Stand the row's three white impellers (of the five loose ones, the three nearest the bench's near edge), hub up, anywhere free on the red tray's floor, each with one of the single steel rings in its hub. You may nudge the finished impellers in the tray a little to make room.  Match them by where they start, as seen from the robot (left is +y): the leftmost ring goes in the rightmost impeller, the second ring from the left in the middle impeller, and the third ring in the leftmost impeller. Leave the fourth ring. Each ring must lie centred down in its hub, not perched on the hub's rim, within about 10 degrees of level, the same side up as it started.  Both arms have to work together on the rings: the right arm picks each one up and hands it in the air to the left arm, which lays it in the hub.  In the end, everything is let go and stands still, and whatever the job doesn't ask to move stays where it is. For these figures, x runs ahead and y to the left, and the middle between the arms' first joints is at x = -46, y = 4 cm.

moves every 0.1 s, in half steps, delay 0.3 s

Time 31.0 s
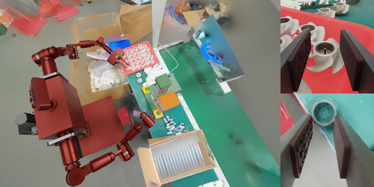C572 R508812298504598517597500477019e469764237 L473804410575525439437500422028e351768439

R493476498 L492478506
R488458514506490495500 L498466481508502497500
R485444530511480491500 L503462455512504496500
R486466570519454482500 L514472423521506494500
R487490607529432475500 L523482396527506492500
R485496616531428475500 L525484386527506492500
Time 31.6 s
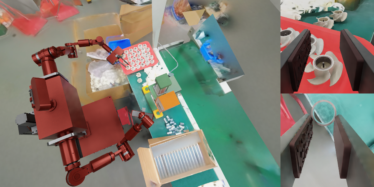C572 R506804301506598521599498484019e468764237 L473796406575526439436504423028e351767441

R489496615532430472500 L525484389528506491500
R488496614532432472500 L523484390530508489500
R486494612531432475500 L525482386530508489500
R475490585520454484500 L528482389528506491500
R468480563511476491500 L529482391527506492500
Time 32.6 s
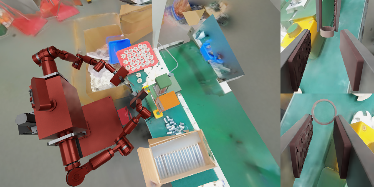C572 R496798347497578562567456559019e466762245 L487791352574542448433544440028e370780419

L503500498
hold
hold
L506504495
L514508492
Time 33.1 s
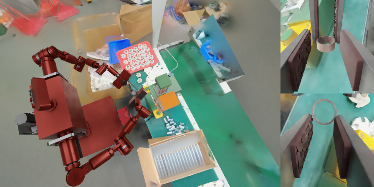C572 R495797347497578562567455559019e465762245 L490793349574542448433544440028e374781414

L514508492
L511506491
L506502495500500500487
L502500499500500500487
L500500500500500500494
L500500500500500500495
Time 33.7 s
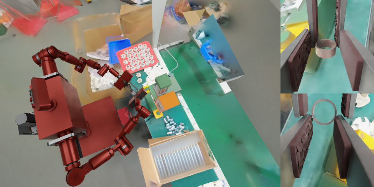C572 R495797347497578562567455559019e465762245 L493794347574542448433544440020e375781412

L500500500500500500495
L500500500500500500495
L500500500500500500505
hold
hold
hold
R498500501500500500514
R500500500500500500510
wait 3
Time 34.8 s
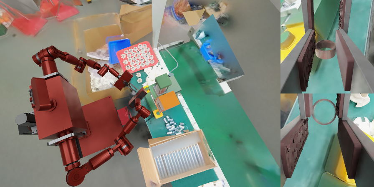C572 R495797347497578562567455559030e466762245 L493794347574542448433544440019e375781413

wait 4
R508504494 L492494506
R516506485 L481490512
R529508459497510502500 L468486538498498504500
R539510439493522508500 L460486562497496505500
R535510412484546518500 L465494588492494509500
R527506392476566524500 L467500607487490513500
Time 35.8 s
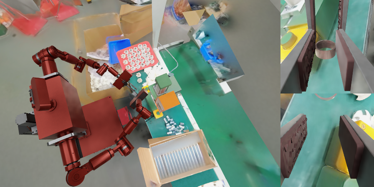C572 R499798343499579561569456558029e466763243 L489792351574542448433543440019e372779418

R525504389476570524500 L468500612486488514500
R524504387474570525500 L470500610486488514500
R525506386474570525500 L468500612486490514500
R524504387474572525500 L469500613486490514500e455416581
R538502399476568524500 L469502616486488514500
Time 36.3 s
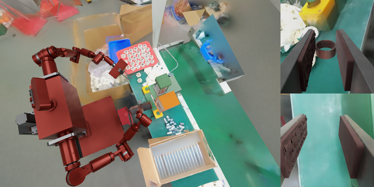C572 R506801315510591540598484513029e469765236 L480791378574545449435528430019e360769437

R550502412479562522500 L471500615486488514500
R557512463489534511500 L468500612487488515500
R563518512497506502500 L470498610486488514500
R537522514 L475504591486490511500
R508522504 L478512573487492510500
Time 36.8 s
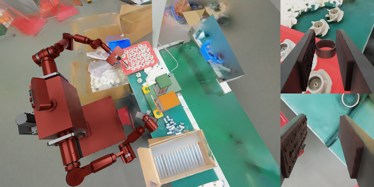C572 R518803292507598516592500460029e473760235 L472790409573547451440510421019e349751452

R500516500 L487520535494496505500
Re490504510 L498526507
Re490504510 L499516498
hold
hold
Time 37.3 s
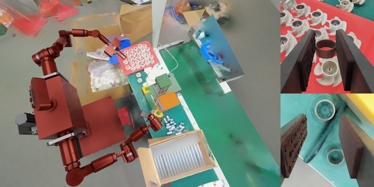C572 R523807294507598516592500460029e475757237 L468794425573548452445500417019e345748454

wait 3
R500510503 L499510498501500502500
R502522503 L496522495502500503500
R501524502 L498524497
R500522500 L499524498
R500512500 L500522500
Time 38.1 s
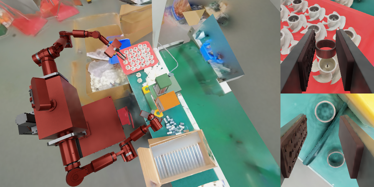C572 R523809294507598517592500460029e474758238 L467797424572550452445500417019e345749454

L500518500
L500512500
L500510500
L500508500
L500506500
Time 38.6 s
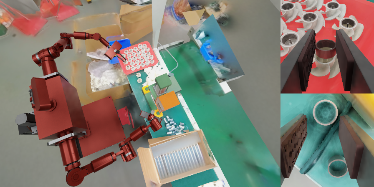C572 R523812294507598517592500460029e473759238 L467802424572550452445500417019e346752452

Re492502509 L500506500
Re490502510 L500506500498500497500
L500504500490500485500e491544469
L498502501484500477500
L497502500479500473500
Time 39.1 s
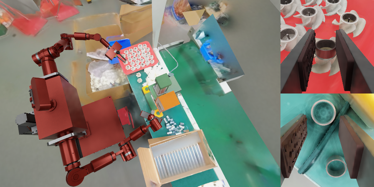C572 R523812294507598516592500460029e472759238 L467804424573549452444500417019e346756449

L497500500478500472500
L499500498485500484500
hold
hold
hold
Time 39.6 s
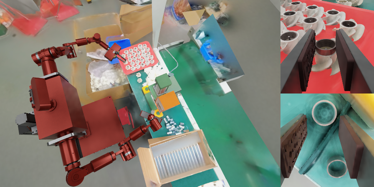C572 R523812294507598516592500460029e472759239 L466805424581524446444499417019e346768439

hold
R500500500500500500485 L500500500500500500514
R500500500500500500485 L500498500500500500508
R500500500500500500494
hold
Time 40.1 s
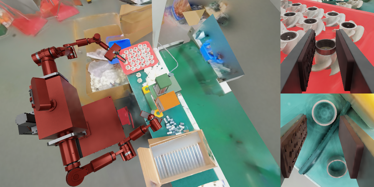C572 R523812294507598516592500460020e472759239 L466805424581524446444499417027e346769438

hold
hold
R500500500500500500506
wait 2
R493488498 L496488501
R486476496 L492476503
R472462517505484493500 L498468481507502499500
R458452538511468489500 L504460453513504497500
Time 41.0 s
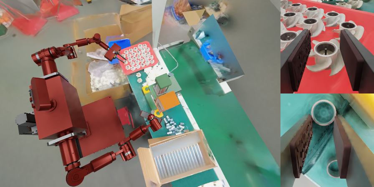C572 R522810294507598516592500461019e471760239 L466803424580524445444499417028e345768439

R457470577521446481500 L517470421516506495500
R460490611527426473500 L525486396522508496500
R457496620526422472500 L529488388523508494500e517504499
R457494620526422472500 L530488390523508494500e532506498
R456492619529422472500 L532488388525510493500
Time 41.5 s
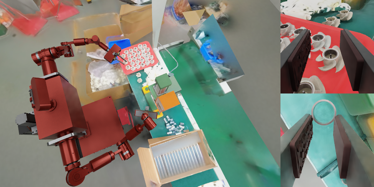C572 R513802310511593534599488499019e468763240 L469796408579529445441511420028e344766441

R457492617527424473500 L532484388524510491500
R457488595521446481500 L532484388522508493500
R457482572514466489500 L533484390525510493500
R465482546506482495500e503488513 L532486388523510494500
R473484524e502494506 L532486388522508493500
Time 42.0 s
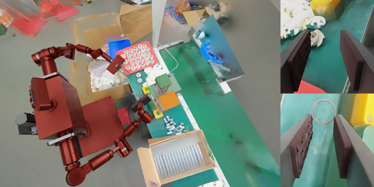C572 R501801340500580560573459555019e464764243 L477793377576537446436530430028e354771435

R487490510 L536494413516506495500
L539504436509504498500
L532510460
L524510479
L514506492
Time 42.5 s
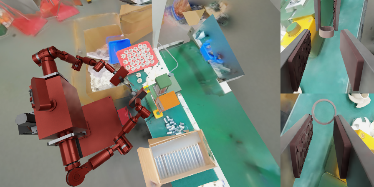C572 R495797347496578562567455560019e464762247 L487791352574543448433544441028e369782416

L503500498
hold
hold
L509504495
L517508492
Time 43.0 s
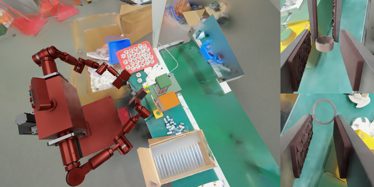C572 R495797347496578562567455560019e464762247 L489793349574543448432544441028e373782411

L515508490
L511506491
L506502495500500500486
L503500500500500500486
L500502500500500500495
hold
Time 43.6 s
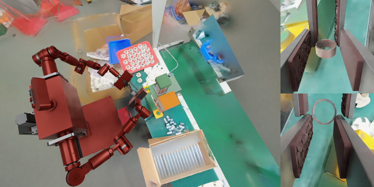C572 R495797347497578562567455559019e464762247 L493794347574543448432544441019e375782410

hold
L500498500500500500506
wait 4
R500500500500500500514
R500500500500500500510
hold
hold
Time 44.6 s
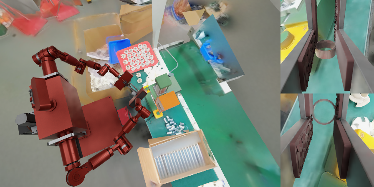C572 R495797347497578562567456559027e464762246 L493795347574543448432544441019e375782410

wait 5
R508502494 L491494507
R513504487 L481490515
R524506469500500500521 L470488539498496501500
R534506453500500500521 L460486562495494504500
R526496426500502500507 L461494589491490507500
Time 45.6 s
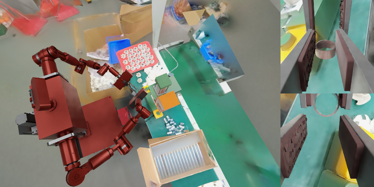C572 R497798346497578562567455560029e465763244 L491793349574543448433545441019e373782412

R512486409 L466500608487484510500
R510486416 L466502616486484511500
R507488431 L465502614486484511500e442454581
R504492453 L466502616489484511500e442446578
R503496472 L466500613489486511500
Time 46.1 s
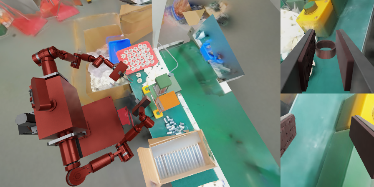C572 R502796327498578562567455559050e467767234 L481791373576543452437534430019e360777426

R500498487 L466500613487484510500
L465502614487484510500
L464504612486484511500
L466502616486484511500
L466500613486484511500
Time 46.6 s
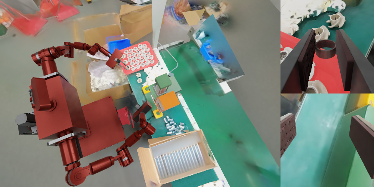C572 R503795320498578562567455559050e468769228 L472791404579545458446518418019e345763444

L466498613486484511500
L471504596487488510500e481490502
L476510577489488509500e489508493
L490520539495494504500
L498528507
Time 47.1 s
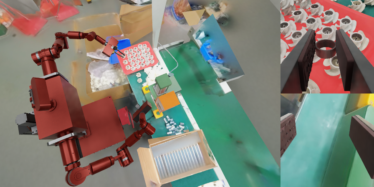C572 R503795320498578562567455559050e468769228 L464791435580548464457503410019e336751452

L499516498
L500504500
hold
hold
L498508504501500502500
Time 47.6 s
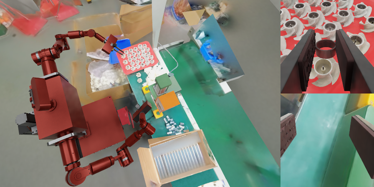C572 R503795320498578562567455559050e468769228 L462795440580549465460500408019e336753450

L499518508501500504500
L501522504
L501524502
L500520500
L500516500
L500514500
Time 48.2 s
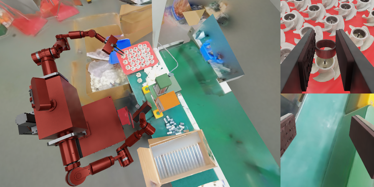C572 R503795320498578562567455559050e468769228 L462800441579550465460500409019e337754449

L500510500
L500508500
L500508500
L500506500500500497500
L499506498499500496500
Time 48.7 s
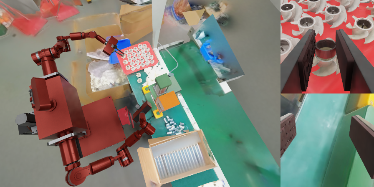C572 R503795320498578562567455559050e468769228 L462803441579550465460500408019e337757448

L498504501493500485500
L498500501487500474500
L497500500484498470500
L497500500482498468500
L499500498488500481500
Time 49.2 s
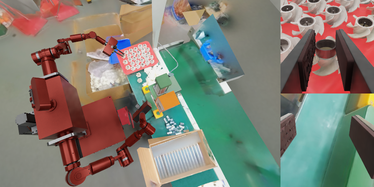C572 R503795320498578562567455559050e468769228 L462804441584539463459501409019e337763443

hold
hold
hold
hold
L500500500500500500514
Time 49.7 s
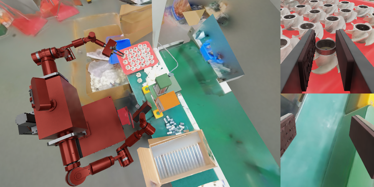C572 R503795320498578562567455559050e468769228 L461805441589524461460500409019e339771434

L500500500500500500508
hold
hold
hold
hold
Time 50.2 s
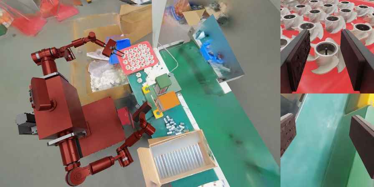C572 R503795320498578562567455559050e468769228 L461805441589524461460500409028e339771434

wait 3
L497490500
L494480502
L485458507500500500540
L476440511500500500540
L468440515501500502540
L465444517501500502525
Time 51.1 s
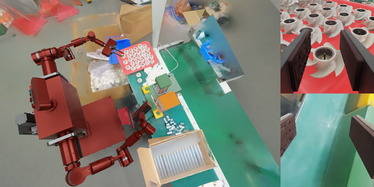C572 R503795320498578562567455559050e468769228 L459798441589524460459500409054e335769436

L475462510500500500509e477490500
L484478505e488500494
L492490503
hold
hold
